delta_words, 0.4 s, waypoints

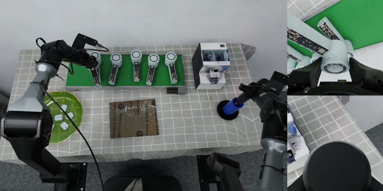R 418 612 281, 29 71 63, 90 1 -43, 37. L -223 694 448, 23 89 40, -89 2 45, 52. Camera 857, 1 92 38, 100 -1 0

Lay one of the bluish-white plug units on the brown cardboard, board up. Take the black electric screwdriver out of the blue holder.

R left 9 up 85 away 1 tipaway 0 close 37 L right 101 down 12 near 80 tipaway 2 ccw 17 close 13
